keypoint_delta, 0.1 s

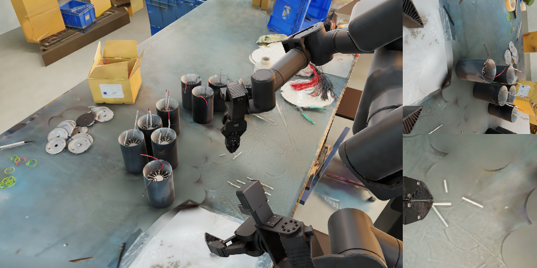R 117 827 824, -1 100 0, 99 1 17, 2. L 44 671 419, -53 60 60, 74 -3 67, 108. Camera 881, 0 68 74, 100 0 0

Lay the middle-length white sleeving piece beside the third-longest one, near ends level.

R544502458509500496496500505
